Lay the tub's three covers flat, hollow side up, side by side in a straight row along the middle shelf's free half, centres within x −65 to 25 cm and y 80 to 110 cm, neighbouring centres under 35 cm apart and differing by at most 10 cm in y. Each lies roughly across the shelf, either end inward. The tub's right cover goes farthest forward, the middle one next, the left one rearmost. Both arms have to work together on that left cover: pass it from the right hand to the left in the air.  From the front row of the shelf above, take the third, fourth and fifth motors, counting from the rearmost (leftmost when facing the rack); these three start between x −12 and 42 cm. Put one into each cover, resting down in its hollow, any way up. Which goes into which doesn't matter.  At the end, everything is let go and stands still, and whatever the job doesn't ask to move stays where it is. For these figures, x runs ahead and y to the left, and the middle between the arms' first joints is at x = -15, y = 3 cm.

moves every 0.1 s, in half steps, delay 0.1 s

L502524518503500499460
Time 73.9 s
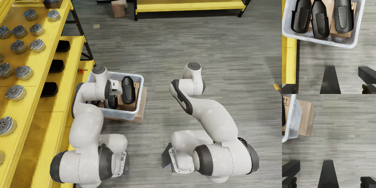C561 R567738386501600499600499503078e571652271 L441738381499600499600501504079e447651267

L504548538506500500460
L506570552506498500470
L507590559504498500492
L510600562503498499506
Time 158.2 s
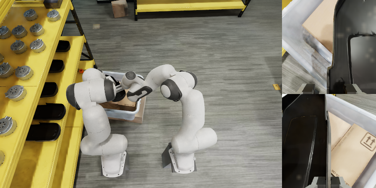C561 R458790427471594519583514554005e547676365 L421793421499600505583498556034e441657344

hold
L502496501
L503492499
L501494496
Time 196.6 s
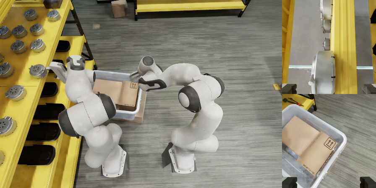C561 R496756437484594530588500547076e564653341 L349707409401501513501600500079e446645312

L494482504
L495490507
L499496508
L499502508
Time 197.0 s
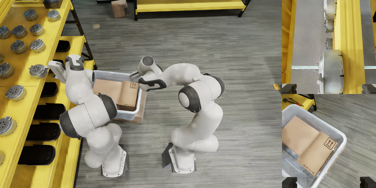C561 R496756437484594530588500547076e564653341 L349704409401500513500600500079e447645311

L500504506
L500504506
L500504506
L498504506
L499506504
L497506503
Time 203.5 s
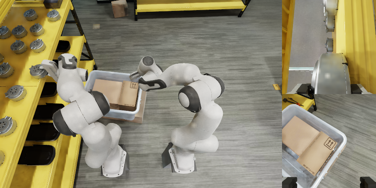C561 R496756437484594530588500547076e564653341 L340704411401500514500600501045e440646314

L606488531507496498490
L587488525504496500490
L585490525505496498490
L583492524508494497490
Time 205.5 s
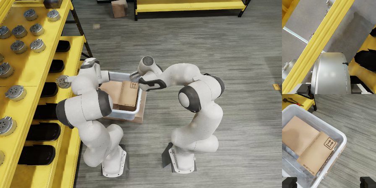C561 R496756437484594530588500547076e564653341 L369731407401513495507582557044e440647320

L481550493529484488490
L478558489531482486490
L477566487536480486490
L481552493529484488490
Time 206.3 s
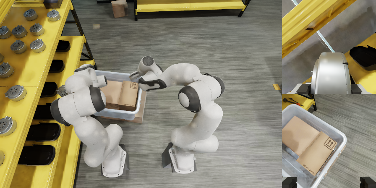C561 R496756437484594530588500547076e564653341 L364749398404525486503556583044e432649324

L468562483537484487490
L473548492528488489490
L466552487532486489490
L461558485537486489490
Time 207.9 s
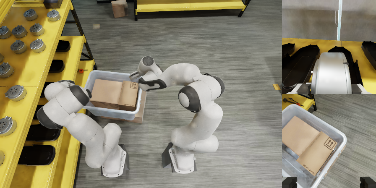C561 R496756437484594530588500547076e564653341 L340777379413547485483501599044e413656326

L398548531
L403560528501500496490
L414566527
L429566528502502494490
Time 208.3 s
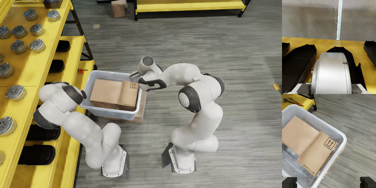C561 R496756437484594530588500547076e564653341 L329783379414548485483501599044e405661328

L446552528
L455544527
L460534525
L463530524
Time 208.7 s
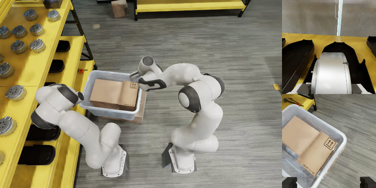C561 R496756437484594530588500547076e564653341 L324790380415550485483501599044e399666330

L463528522501502498490
L465528523
L466526521
L466526521
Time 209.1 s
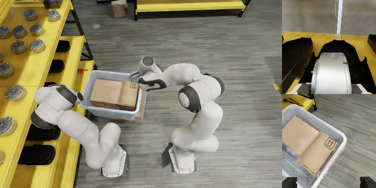C561 R496756437484594530588500547076e564653341 L323793380415551485483500599044e396668331

L466526521
L469522520
L473518519
L475514520
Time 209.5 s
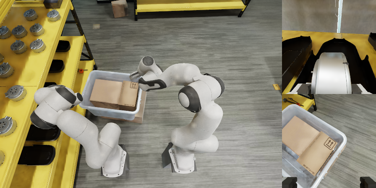C561 R496756437484594530588500547076e564653341 L322795380415551485483501599044e395670331

L476510518
L477510519
L477510519
L479508515
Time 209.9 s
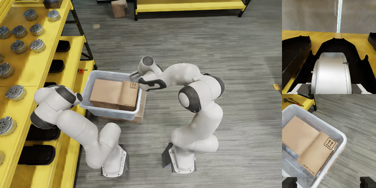C561 R496756437484594530588500547076e564653341 L320795381415551486483500599044e394671331

L485508511
L493506506
L501506503
L504506500
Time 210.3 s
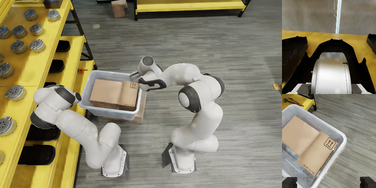C561 R496756437484594530588500547076e564653341 L318796383415550486483499599044e393672332

L506506500
L506506500
L504506500
L504506500
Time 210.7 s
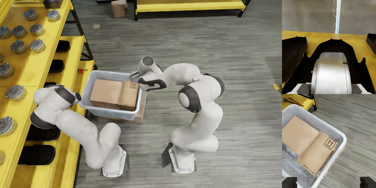C561 R496756437484594530588500547076e564653341 L318796383415550486484500599044e393672332

L505506498
L505506498
L505506498
L505506498
L505506498
L505506498
L505506498
L505504498
L505504498501500498523
L505504498501500498523
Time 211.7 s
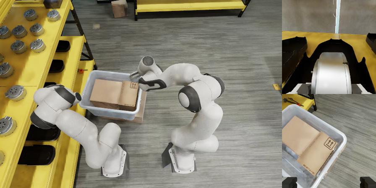C561 R496756437484594530588500547076e564653341 L318796383415550486484500599044e393673332

L505504498501500498523
L499498497500498500506
L494488498
L494482500
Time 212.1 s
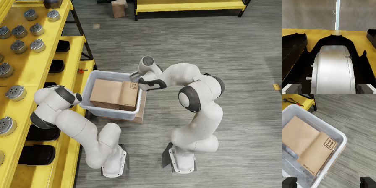C561 R496756437484594530588500547076e564653341 L319799382416552486485501599067e392673332

L493482502
L493482502
L496484500
L499486497
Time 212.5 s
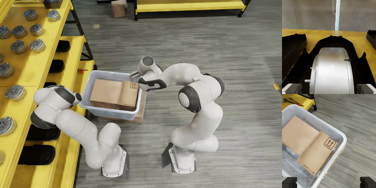C561 R496756437484594530588500547076e564653341 L318798383415551487485501599067e392673332

L501490496
L503496497
L504500495
L506502496
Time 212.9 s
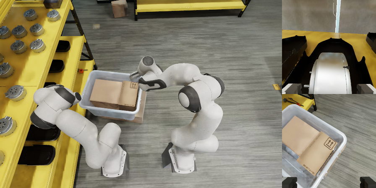C561 R496756437484594530588500547076e564653341 L318796383415551486484500599067e393673332

L506502496
L505502498
L503500497
hold
hold
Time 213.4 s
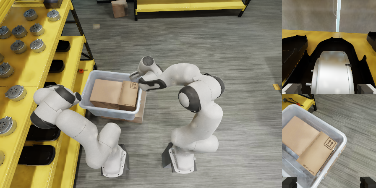C561 R496756437484594530588500547076e564653341 L319797382415551486484500599067e393672332

hold
L522484504
L544472509
L569460510
L585452512
L576456508
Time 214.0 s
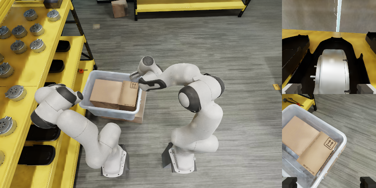C561 R496756437484594530588500547076e564653341 L326793384416552485483500599067e397669332

L580458504
L582462500
L589462498
L569470499
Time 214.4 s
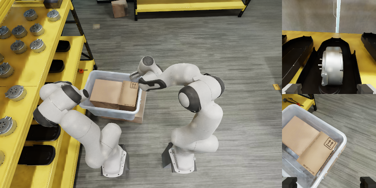C561 R496756437484594530588500547076e564653341 L338788384416552485484502599067e405662331

L581452506503502497512
L597438510506502491512
L592412523508506475508
L581392534506512464500
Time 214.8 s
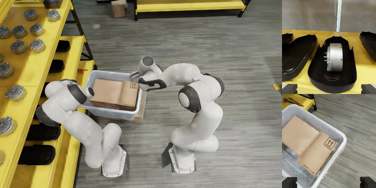C561 R496756437484594530588500547076e564653341 L352782385419557485483501598077e414656327

L550374537509516456500
L525368534509516454500
L509358521508516458500
L503354510509516461500
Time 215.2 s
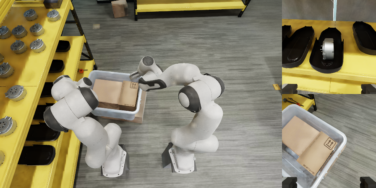C561 R496756437484594530588500547076e564653341 L359764391436576490488502599077e431648318

L498348493507514472500
L497346481507512483500
L495344468505508493500
L498344461504506500500
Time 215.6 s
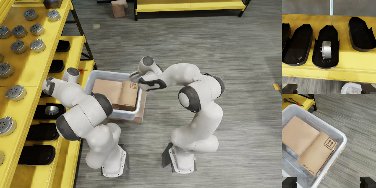C561 R496756437484594530588500547076e564653341 L358741389447585495492501600077e447645308

L495346457502506501500
L491346458502506501500e562506423
L474348462501506496500e536506437
L459350469503508493500
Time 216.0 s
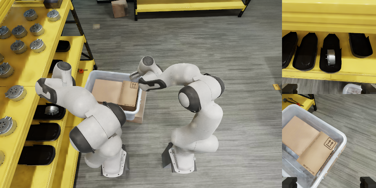C561 R496756437484594530588500547076e564653341 L357719381447585495493501600077e458645298

L436356477503508488500
L417364482501510486500
L397374489501510481500
L384382495501510477500
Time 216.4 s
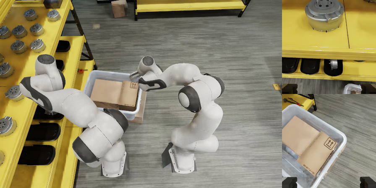C561 R496756437484594530588500547076e564653341 L350698374453588498496500600077e459646293

L404424509498508482500
L426464525498506488500
L450494534498504493500
L468506533
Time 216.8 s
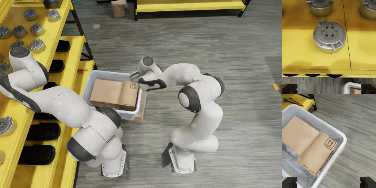C561 R496756437484594530588500547076e564653341 L341688372458591500498500600077e454645294

L473502526
L476496518
L477494515
L481496510
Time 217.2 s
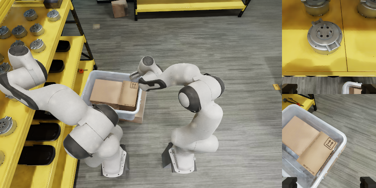C561 R496756437484594530588500547076e564653341 L339688374460591500499500600077e451645296

L489498506
L495500502
hold
L505498498
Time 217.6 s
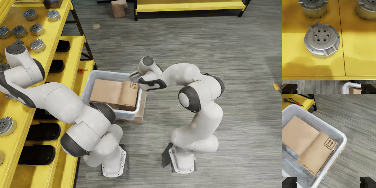C561 R496756437484594530588500547076e564653341 L337688375460592500500500600077e449644298

L505498498
L505498498
L504498495
L504498495
L504500495
L504500495
L504500495
L504500495
L504500495
L504500495
L505500498
L505500498
L503502497
L503502497
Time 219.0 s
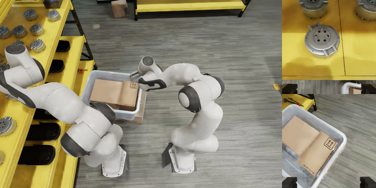C561 R496756437484594530588500547076e564653341 L337688375460592500500500600077e449644297

L503504499
L472510495499500502500
L443518491500500504500
L416524489500500506500
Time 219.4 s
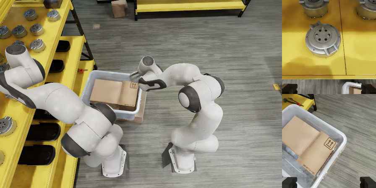C561 R496756437484594530588500547076e564653341 L337688374460592500500500600077e449644298

L395532489499500508500
L383538493497500507500
L379538497497500507500
L373530502495500507500
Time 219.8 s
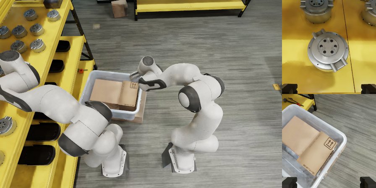C561 R496756437484594530588500547076e564653341 L326693370458591502500498600077e444644300

L369524505494500509500
L383516508495500507500
L386512511495500507500
L385508513494500504500
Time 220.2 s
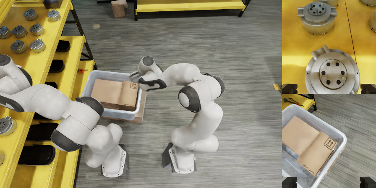C561 R496756437484594530588500547076e564653341 L313696369456590502500498600077e436645304

L381506513496500505500
L375508513
L400514514
L425518516
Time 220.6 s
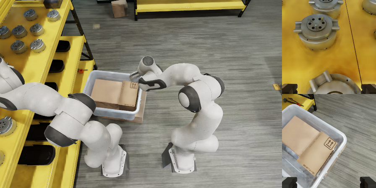C561 R496756437484594530588500547076e564653341 L301696368455589500500500600077e429647309

L450520519
L464520516500500500500
L469528514507500494500
L471540514511500487500
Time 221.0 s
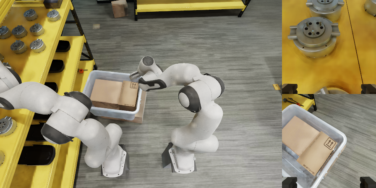C561 R496756437484594530588500547076e564653341 L298698369456590501500499600077e425648311

L470552512515502482500
L468560509516502481500
L484546507510500487500
L502532507505500493500
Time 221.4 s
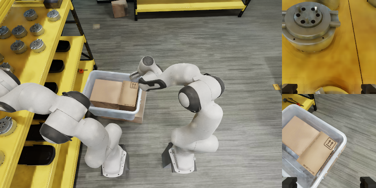C561 R496756437484594530588500547076e564653341 L298704370465593509500491600077e423648311

L520518510
L535512509
L546508508
L554504506
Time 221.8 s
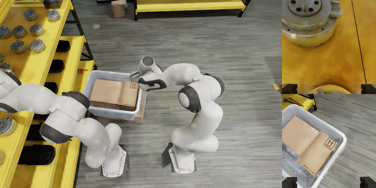C561 R496756437484594530588500547076e564653341 L301706370466594509501490600077e424648311

L542504503
L540506503
L535506505
L532506506
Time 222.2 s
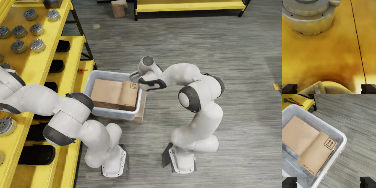C561 R496756437484594530588500547076e564653341 L306705370466594510502490599077e428647309

L532510506
L531510508492494499500
L533510509484494498500
L532510511475496497500
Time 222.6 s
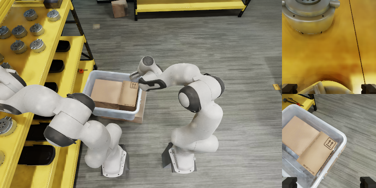C561 R496756437484594530588500547076e564653341 L306705370464593510502490600077e429646308

L534508511472496495500
L534508513468496494500
L533512515468496494500
L528516515466496493500
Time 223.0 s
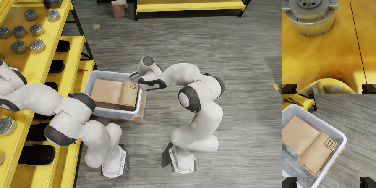C561 R496756437484594530588500547076e564653341 L308703370463593499502502600079e429646309

L526522517466494493500
L519524518465494495500
L498512521470494501500
L485508518477494504500
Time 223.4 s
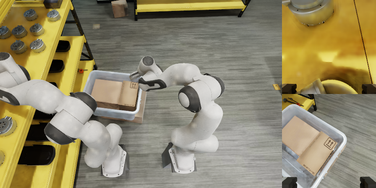C561 R496756437484594530588500547076e564653341 L315704370467593485503517599079e430646310

L476506516486494503500
L473508515491494505500
L473508515494494504500
L474506516494494504500
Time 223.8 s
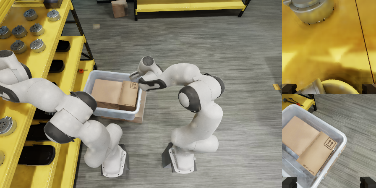C561 R496756437484594530588500547076e564653341 L315704370468593482503520598079e429647311

L474506516494494504500
L476506516494496504500
L482504512
L488502508
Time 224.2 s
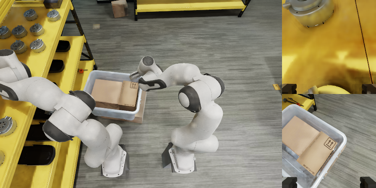C561 R496756437484594530588500547076e564653341 L312705372466592479500523597079e427647312

L495500502
L501496496
L504494495
L507496494
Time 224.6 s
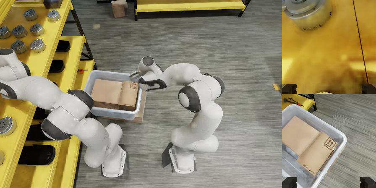C561 R496756437484594530588500547076e564653341 L311705373466592478500523597079e425648314

L507496494
L507498494
L507498494
L507498494
L507498494
L507498494
L506500496
L506502496
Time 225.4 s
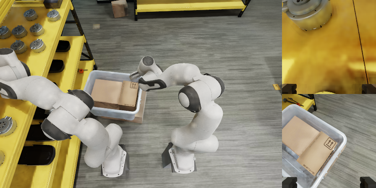C561 R496756437484594530588500547076e564653341 L311705373466591478500523597079e425648313

L503502497
L503502497
L500502500
hold
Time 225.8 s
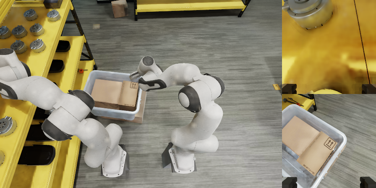C561 R496756437484594530588500547076e564653341 L312705372466592478500523597079e426648313

L510502502511500500500
L523504502519500501500
L533504502526500499500
L540508501527498498500
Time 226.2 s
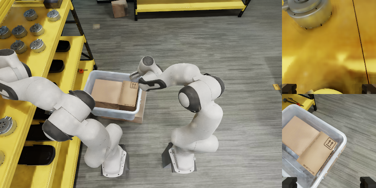C561 R496756437484594530588500547076e564653341 L313705373465592482500519598079e428647311

L540510501525498497500
L530510501519498497500
L525510501519498497500
L522508504519498497500
